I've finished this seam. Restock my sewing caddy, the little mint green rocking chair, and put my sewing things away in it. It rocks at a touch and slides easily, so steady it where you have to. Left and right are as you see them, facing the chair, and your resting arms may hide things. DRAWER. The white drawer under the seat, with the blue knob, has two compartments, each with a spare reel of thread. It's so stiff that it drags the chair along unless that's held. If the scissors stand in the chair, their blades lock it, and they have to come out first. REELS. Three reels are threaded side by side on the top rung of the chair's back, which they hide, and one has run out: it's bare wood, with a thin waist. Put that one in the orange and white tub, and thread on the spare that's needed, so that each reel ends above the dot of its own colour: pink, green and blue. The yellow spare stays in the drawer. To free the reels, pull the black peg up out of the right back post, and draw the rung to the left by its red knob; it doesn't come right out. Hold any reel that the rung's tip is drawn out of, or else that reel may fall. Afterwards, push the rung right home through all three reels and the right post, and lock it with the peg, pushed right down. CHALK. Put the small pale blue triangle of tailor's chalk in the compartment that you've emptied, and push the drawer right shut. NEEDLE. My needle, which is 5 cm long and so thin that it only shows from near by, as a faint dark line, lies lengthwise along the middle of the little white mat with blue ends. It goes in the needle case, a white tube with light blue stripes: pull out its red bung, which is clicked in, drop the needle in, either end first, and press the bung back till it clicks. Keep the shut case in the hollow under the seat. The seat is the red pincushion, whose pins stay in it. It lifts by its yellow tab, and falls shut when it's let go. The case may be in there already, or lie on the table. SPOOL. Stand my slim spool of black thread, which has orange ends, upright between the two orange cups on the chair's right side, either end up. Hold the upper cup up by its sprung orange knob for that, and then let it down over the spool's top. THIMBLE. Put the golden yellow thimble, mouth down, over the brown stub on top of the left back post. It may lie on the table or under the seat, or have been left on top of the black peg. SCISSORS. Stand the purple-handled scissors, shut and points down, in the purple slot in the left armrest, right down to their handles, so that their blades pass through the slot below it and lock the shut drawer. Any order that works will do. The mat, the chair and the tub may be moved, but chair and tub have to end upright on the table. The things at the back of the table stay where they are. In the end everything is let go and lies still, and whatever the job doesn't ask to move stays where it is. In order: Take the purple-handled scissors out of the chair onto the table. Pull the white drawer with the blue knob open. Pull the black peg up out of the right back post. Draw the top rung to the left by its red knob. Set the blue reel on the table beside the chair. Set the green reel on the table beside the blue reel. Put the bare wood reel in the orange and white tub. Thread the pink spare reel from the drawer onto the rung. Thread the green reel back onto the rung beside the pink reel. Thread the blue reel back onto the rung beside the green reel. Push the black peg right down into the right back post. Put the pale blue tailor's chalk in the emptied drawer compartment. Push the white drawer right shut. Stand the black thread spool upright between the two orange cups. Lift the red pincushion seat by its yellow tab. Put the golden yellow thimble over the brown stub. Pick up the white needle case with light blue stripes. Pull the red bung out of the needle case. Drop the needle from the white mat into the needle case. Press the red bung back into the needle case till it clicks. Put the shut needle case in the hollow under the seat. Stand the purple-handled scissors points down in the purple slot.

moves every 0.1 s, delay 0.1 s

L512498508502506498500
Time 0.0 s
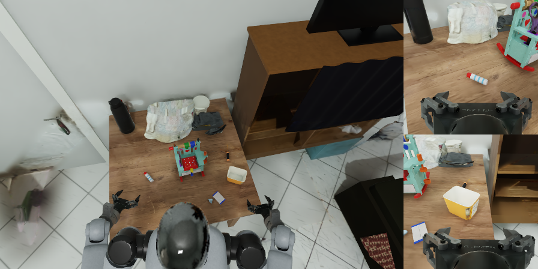C559 R581821340483560578598501520103e567779196 L409823347520558579597500475102e404771200

L525496516505511495500
L529495519506513494500
L528497518505514494500e467503523
L528497519505514494500e465503526
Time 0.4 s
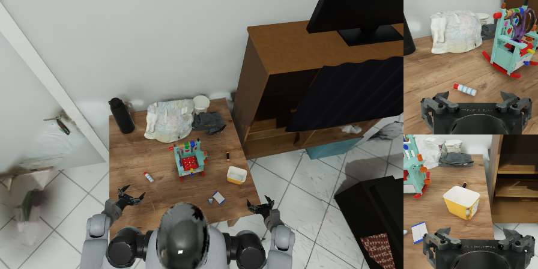C559 R581821340483560578598501520103e567779196 L419820353536551578592497460102e397774205

L528498518505513494500
L529497518505513494460
L528497519506514494460
L527497519506514494465
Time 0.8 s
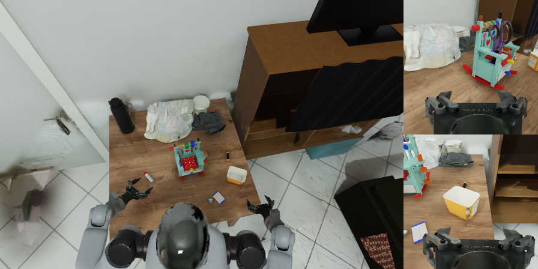C559 R581821340483560578598501520103e567779196 L430819360552542574583494445093e386776215

L527498519505513494484
L528497519505513495495
L528497519505513495500
L527497519505513494500
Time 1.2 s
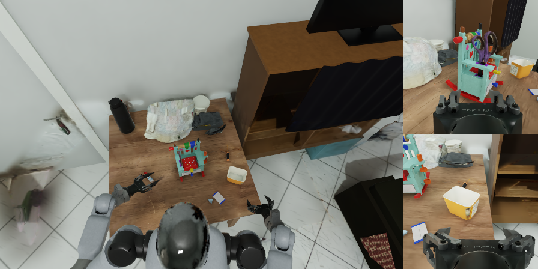C559 R581821340483560578598501520103e567779196 L444816368571530563568493427058e378783233

L527497519505513494500
L527498520505513494500
L527497520505514494500
L524498518505512495500
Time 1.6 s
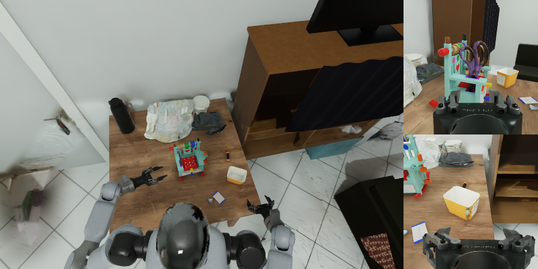C559 R581821340483560578598501520103e567779196 L455814375583520552554494416058e375789249

L519499516504510496500
L517500513503508497500
L508501509501504498500
L507501506501503498500
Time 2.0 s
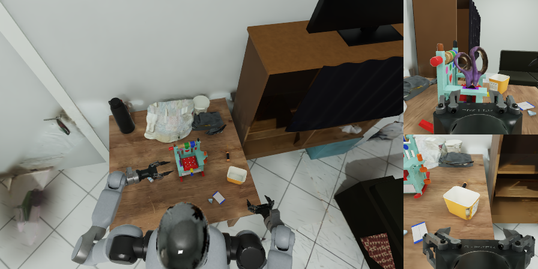C559 R581821340483560578598501520103e567779196 L464812381592511538539497408058e378795266

L509500505502504498500
L510499506502504498500
L507500505501503499500
L505500504501503499500
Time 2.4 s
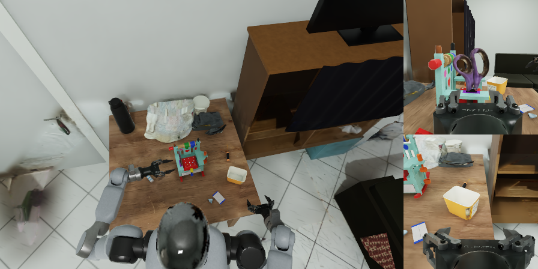C559 R581821340483560578598501520103e567779196 L468812383594508534534498406058e380797271

L505500504501503499500
L505500504501502499500
L505500503501502499500
L505500502501503499500
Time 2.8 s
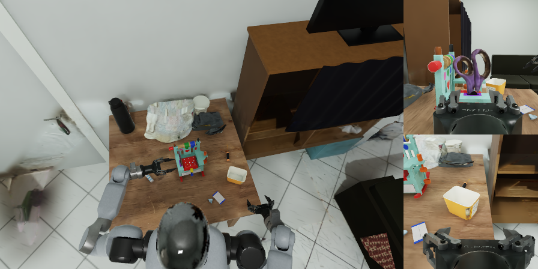C559 R581821340483560578598501520103e567779196 L470811385595506531531499405058e382798275

L503500502
Le497497502
Le496497500
hold
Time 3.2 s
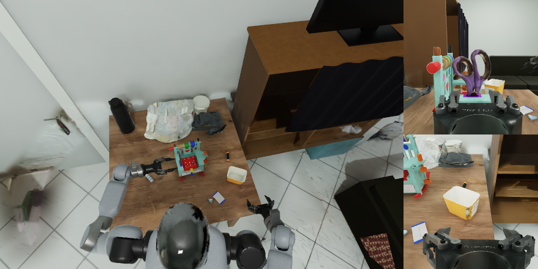C559 R581821340483560578598501520103e567779196 L471811385596505529529500404058e382798277

hold
hold
L505501502
L510501503
L512501502
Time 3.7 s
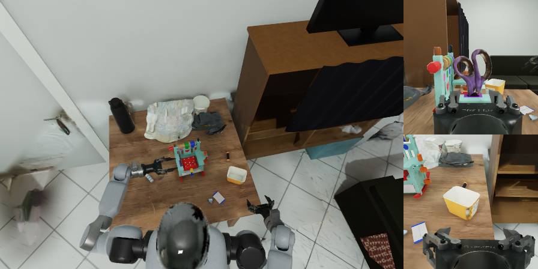C559 R581821340483560578598501520103e567779196 L472811386596505529529500404058e382798278

L507501501
L506500501
L506501501
L507501501
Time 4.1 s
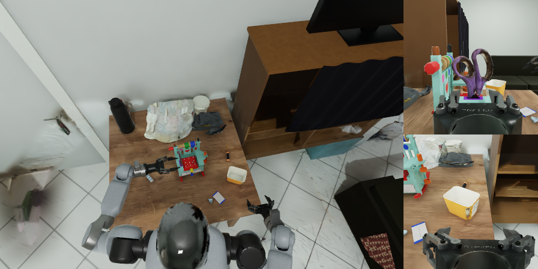C559 R581821340483560578598501520103e567779196 L475812386596505529529500404058e383798279

L507500501
L507500501
L506500500
L504500500500500500460
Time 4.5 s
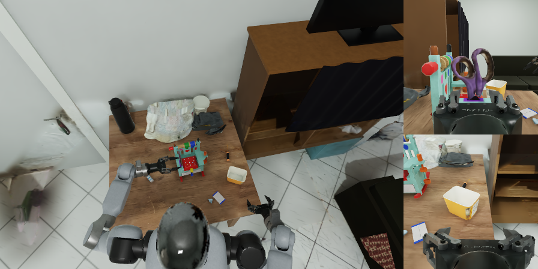C559 R581821340483560578598501520103e567779196 L477812387596505529529500404058e384799280

L502500500500500500460
L502500500500500500460
L502500500500500500465
L501500499500500500465
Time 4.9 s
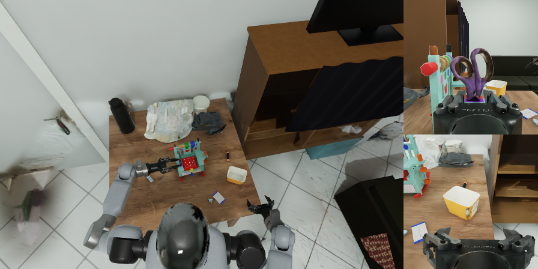C559 R581821340483560578598501520103e567779196 L477812387596505529529500404036e384799280

L501500499500500500465
L501481500
L501462500
L500448500
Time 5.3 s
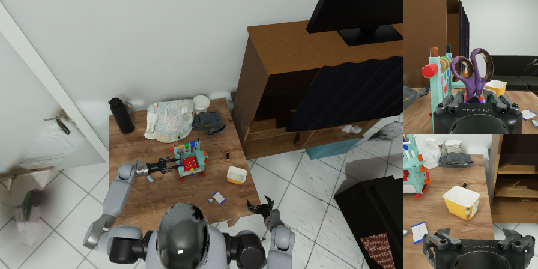C559 R581821340483560578598501520103e567779196 L478811387595506529529498404036e384799280

L499448500
L499449500
L499449501
L497458498
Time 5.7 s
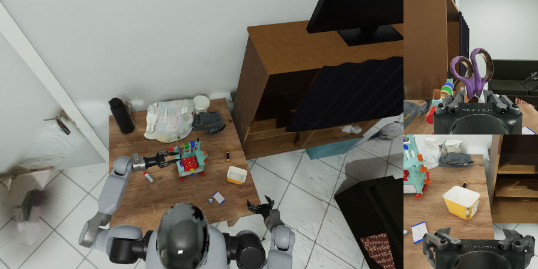C559 R581821340483560578598501520103e567779196 L478791387596506529529498404036e380796281

L495466497501500501490
L490488494501502508490
L487502491501504515490e482480508
L483517489500504518490
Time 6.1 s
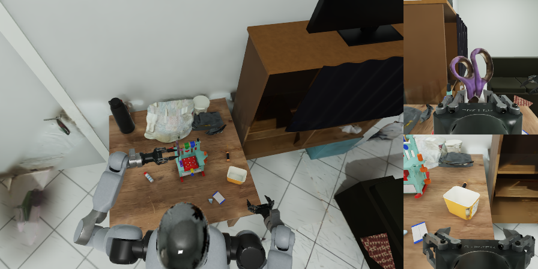C559 R581821340483560578598501520103e567779196 L475780385595513527527501404036e375790284

L483521486501505517490
L482526486500505517490
L482526486500505517490
L482526486500505517490e479468501
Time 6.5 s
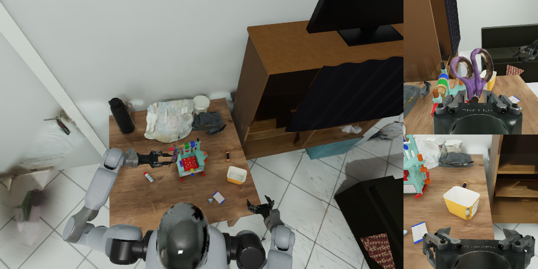C559 R581821340483560578598501520103e567779196 L468788381592534522521507402036e368782285

L482526486500505517490e480467502
L481526486501505518490
L482526485500505518490
L483525485500505517490
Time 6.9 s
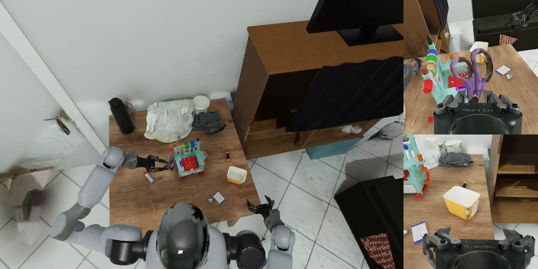C559 R581821340483560578598501520103e567779196 L459802375580558515511512401036e360769286

L483525486500505517490e490475504
L482525485500505517490e490475505
L481525486500505517490
L482526485500505517490
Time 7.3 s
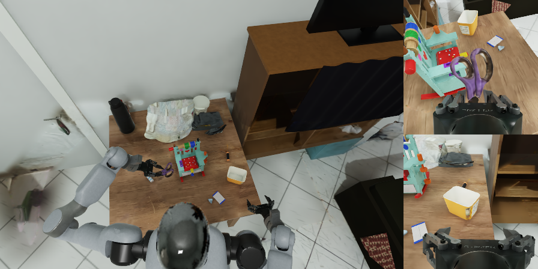C559 R581821340483560578598501520103e567779196 L451813369563577511501513401036e357761288

L482525485500505517490
L483525484500505517490e498488508
L483525485500505517490e498488509
L482525486500505517490
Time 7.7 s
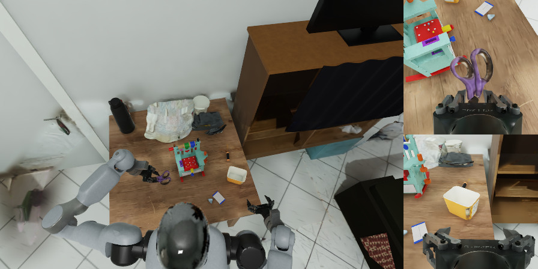C559 R581821340483560578598501520103e567779196 L443824363543590507491512401036e357758291

L482525485499505517490
L484525484499505517490
L484525485500505516490e503496513
L484525485500505516490e503495514
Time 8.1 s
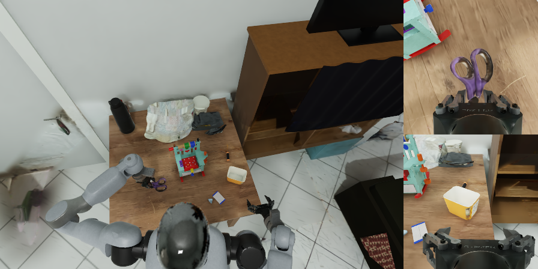C559 R581821340483560578598501520103e567779196 L435835358519598505482509402036e358758296

L482524486500504516490
L492514489499503510490
L495513493499502506490
L494515497500501505490e502496508
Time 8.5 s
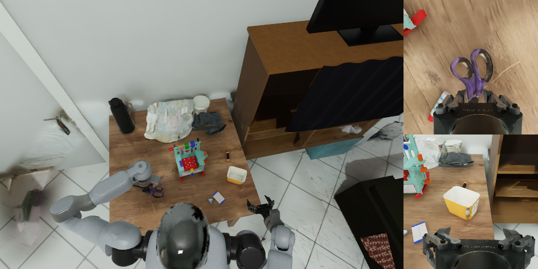C559 R581821340483560578598501520103e567779196 L429842353502600504476505403036e359757300

L494517494499501505490e502495508
L495510497500501503490
L498508499
L499509500
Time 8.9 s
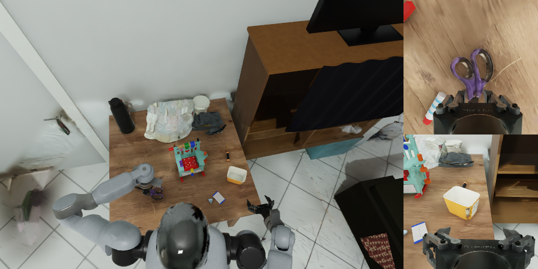C559 R581821340483560578598501520103e567779196 L427848352496600505474503403036e360757302

L498509500
L499508499
L499507499
L499507499
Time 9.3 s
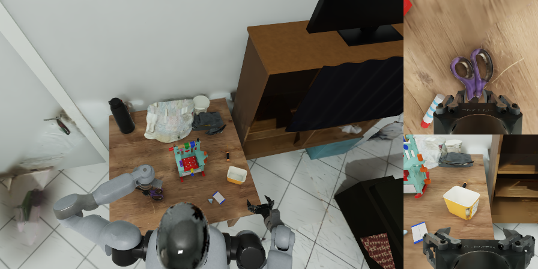C559 R581821340483560578598501520103e567779196 L427851352496600505474504403036e361758302

L498507500e500497503
L498506500e500496503
L498502501500499500517
L498501501500499500517
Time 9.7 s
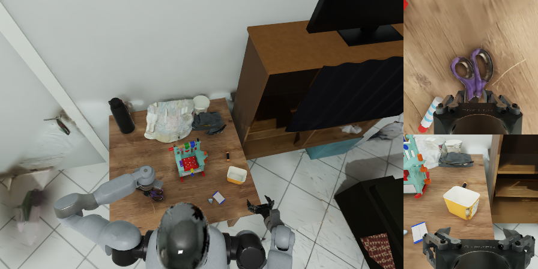C559 R581821340483560578598501520103e567779196 L428853352496600505474504404036e361758303

L498501500500500500515
L498500500499500501505
hold
hold
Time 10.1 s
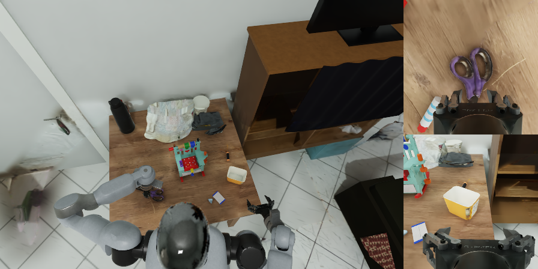C559 R581821340483560578598501520103e567779196 L427853352496600504474503404051e361758303

hold
hold
R487502505498499501500
R474504511496499503500
R464502516497498504500
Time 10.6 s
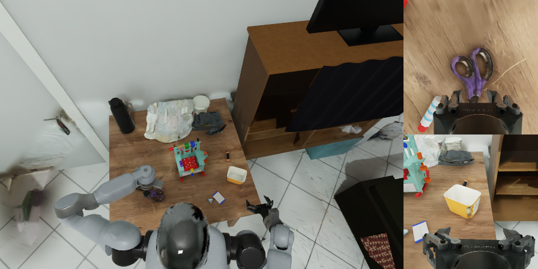C559 R580822340483561577598502520103e568779197 L427853352496600504474503403051e361758303

R464502516497497504500e541492510
R465503515497497504500e569472512
R464508510495496502500
R463508509495496503500
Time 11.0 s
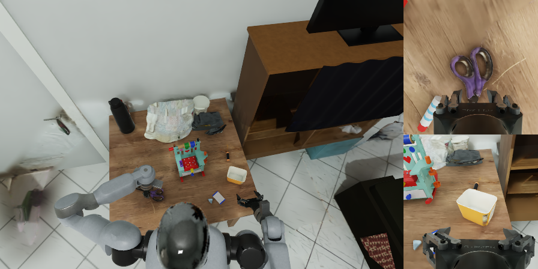C559 R566824347478564574597510521103e585776204 L427853352495600504474503403051e361758303

R463505511495497504500e554488537
R466505512496497503460e549491541 L502486501
R467504512497496502460 L503471502
R477503508498498502460 L505472505
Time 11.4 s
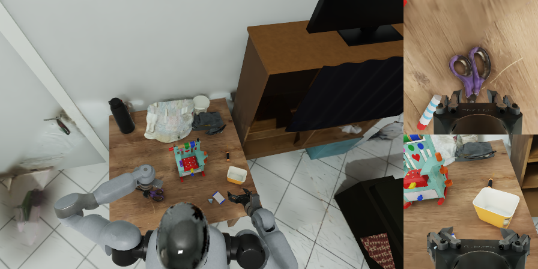C559 R552826352473567569596516523084e605772217 L427850352495600503474501403051e361758303

R477503509497499502460e521503533 L511481508501496492500
R472505511496498503472e526503544 L518485510501493486500
R467505514496497503484 L519485517501491485500
R468506515496498503500 L521486516500491485500
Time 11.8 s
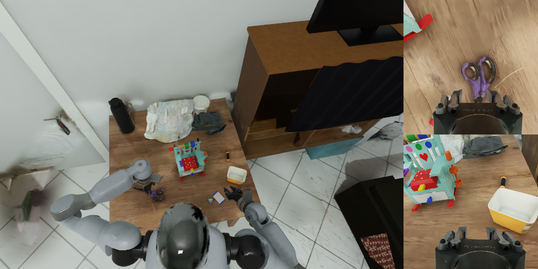C559 R542828355469570565595521524037e612775231 L433842355508600504481505402051e359756301

R466504515496498503500e510514548 L521487518501491485484e496495494
R467504514496498503500e508512547 L520487517501491485484e495494493
R468504515497497503500 L519487517501491485488
R468505515497498504500 L520487517500490485500
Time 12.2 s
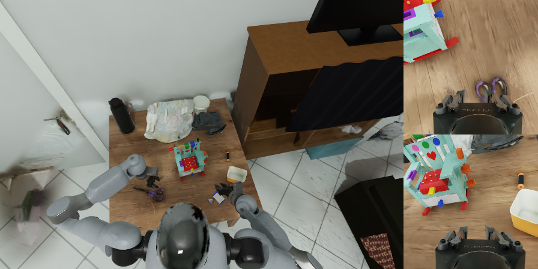C559 R529830361464572559593527524035e615782249 L443836361530595507495509401037e358756298

R467505515496498504500e494516541 L521487517500490485500
R467505515496498503500e494513543 L521486518501491485500
R469505516497498503500 L521487516500491484500
R467505515496498504500 L521487516500491484500
